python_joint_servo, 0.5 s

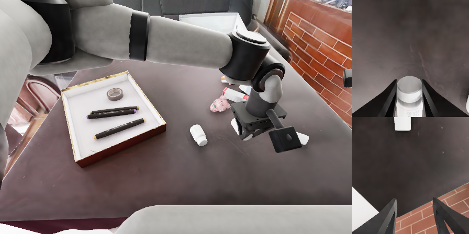R joints -80 106 -72 -129 17 42 -71, 324 -376 112, 3 4 -100, 87 -50 0, 44. L joints -84 19 -79 -113 -8 10 -77, 347 -125 46, 0 -2 -100, -24 97 -2, 29. Torso joints 400. Base. Camera 65 59 399, 70 0 -72, 0 -100 0
right.servo_j([-1.392, 1.845, -1.251, -2.256, 0.298, 0.725, -1.243])
right.gripper.move(0.044)
left.servo_j([-1.461, 0.326, -1.376, -1.967, -0.136, 0.167, -1.341])
left.gripper.move(0.029)
torso.move(0.400)
base.move(0.000, 0.000, 0.000)

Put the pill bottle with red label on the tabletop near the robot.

left.servo_j([-1.434, 0.288, -1.416, -1.946, -0.164, 0.191, -1.334])
left.gripper.move(0.046)
